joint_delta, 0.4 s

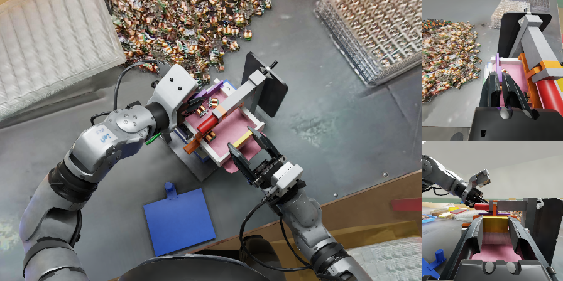R joints -12 -26 38 18 33 -52 17, 281 -49 140, 69 64 32, 68 -73 1, 40. L joints -50 43 -26 -11 -52 58 -4, 362 28 138, 58 -61 -54, -73 -69 0, 8. Camera 107 3 718, 28 0 -96, 2 -100 0

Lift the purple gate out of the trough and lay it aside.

R499499500501506500507460 L476501522488473543512492
